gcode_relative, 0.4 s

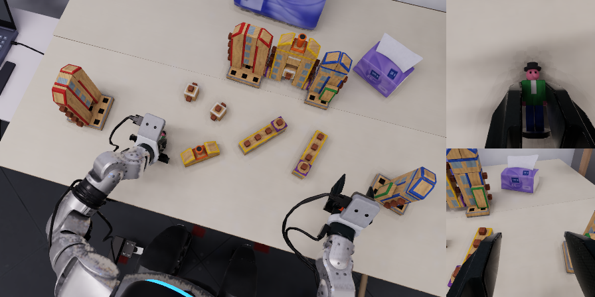R 377 -217 146, 96 -3 -27, -4 -100 -2, 55. L 319 245 12, 63 8 -78, 9 -100 -2, 19. Camera 137 -22 857, 26 12 -96, 43 -90 0

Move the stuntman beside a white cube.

T1 G91 G1 X-10.1 Y51.6 Z-29.4 A-0.5 B0.1 C-1.3 S55.8
T2 G91 G1 X0.0 Y0.6 Z-0.1 A0.0 B0.0 C0.2 S0.0
